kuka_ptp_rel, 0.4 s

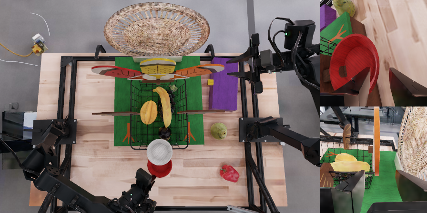R joints -73 69 74 -57 -64 -54, 200 -235 350, 0 94 -35, 100 3 8, 32. L joints -36 116 106 -59 -38 -5, -186 23 192, 33 -58 -74, -81 22 -54, 19. Camera -2 -3 920, 13 -1 -99, 0 -100 1

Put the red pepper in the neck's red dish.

R: GRIP(31.7)
L: PTP_REL {A1 -0.05, A2 -15.62, A3 -15.57, A4 5.62, A5 1.65, A6 -1.90}
